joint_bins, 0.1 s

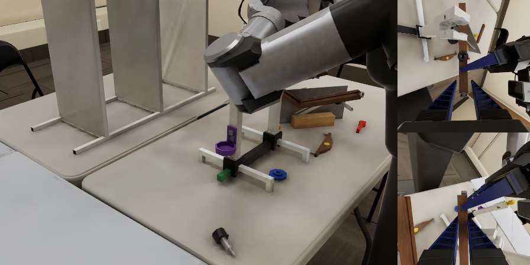R joints -61 -73 64 -84 -145 79 122, 301 -143 247, -39 77 -51, 50 64 58, 20. L joints -60 34 -45 -119 70 71 -3, 278 -130 265, 4 -68 -73, 14 -72 68, 38. Camera -206 912 640, 58 -68 -45, -76 -65 0

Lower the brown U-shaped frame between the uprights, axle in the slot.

128 128 128 128 128 128 128 0 128 127 127 129 127 128 128 91
